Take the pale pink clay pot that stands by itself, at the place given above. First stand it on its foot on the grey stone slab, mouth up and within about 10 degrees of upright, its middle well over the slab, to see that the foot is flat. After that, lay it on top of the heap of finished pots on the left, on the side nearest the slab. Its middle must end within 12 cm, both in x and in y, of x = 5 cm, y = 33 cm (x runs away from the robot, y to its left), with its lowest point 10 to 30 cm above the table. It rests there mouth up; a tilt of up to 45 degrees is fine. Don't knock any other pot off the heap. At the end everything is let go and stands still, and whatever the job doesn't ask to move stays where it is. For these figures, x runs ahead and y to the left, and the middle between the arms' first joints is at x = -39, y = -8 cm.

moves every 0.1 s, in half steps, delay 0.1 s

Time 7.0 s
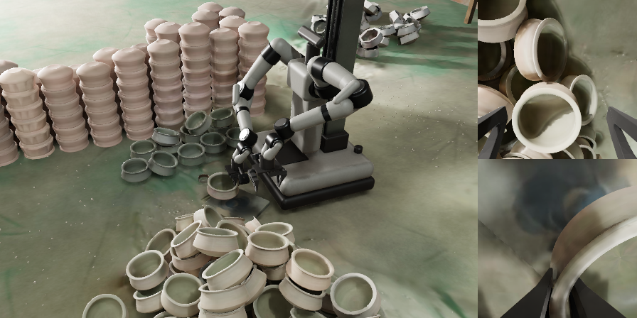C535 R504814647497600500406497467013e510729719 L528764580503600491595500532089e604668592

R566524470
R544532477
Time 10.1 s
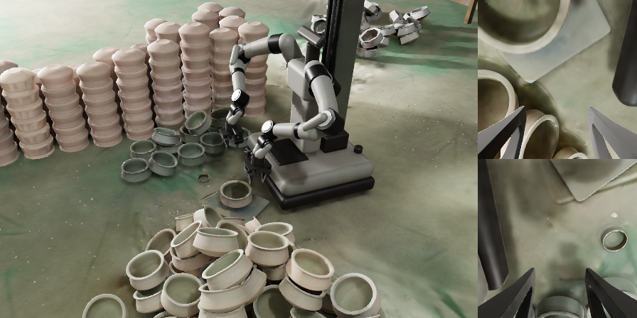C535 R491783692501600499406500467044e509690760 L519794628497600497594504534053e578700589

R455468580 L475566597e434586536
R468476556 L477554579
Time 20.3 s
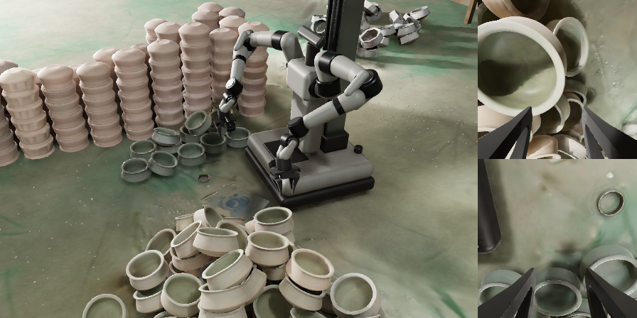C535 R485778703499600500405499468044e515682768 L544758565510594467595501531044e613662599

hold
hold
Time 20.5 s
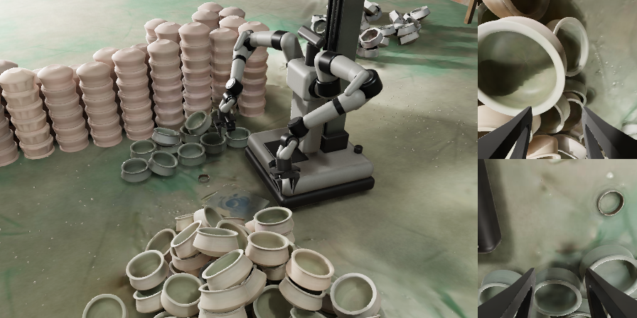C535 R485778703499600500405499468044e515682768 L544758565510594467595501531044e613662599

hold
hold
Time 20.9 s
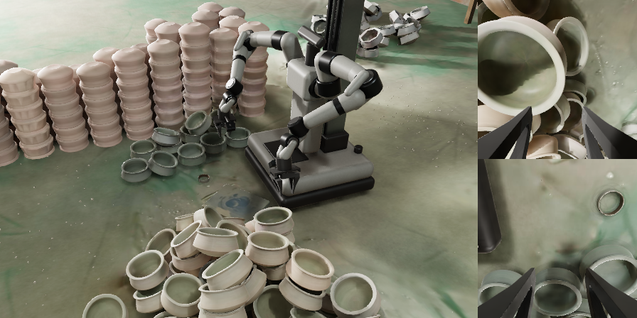C535 R485778703499600500405499468044e515682768 L544758565510594467595501531044e613662599

hold
hold
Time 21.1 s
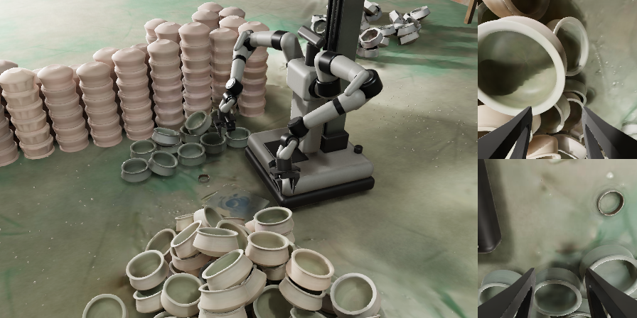C535 R485778703499600500405499468044e515682768 L544758565510594467595501531044e613662599

done
